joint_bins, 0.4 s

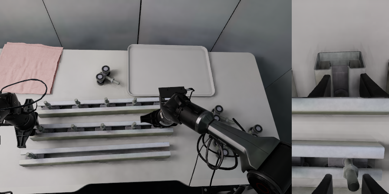R joints 40 100 -62 -8 50 41, 274 -107 108, 16 1 -99, 7 -100 0, 29. L joints 9 99 -46 -1 42 -82, 265 348 54, 0 0 -100, 100 2 0, 30. Camera 28 22 843, 42 -9 -90, -3 -100 9

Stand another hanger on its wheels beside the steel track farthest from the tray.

99 108 149 138 123 77 77 132 103 108 128 173 130 77
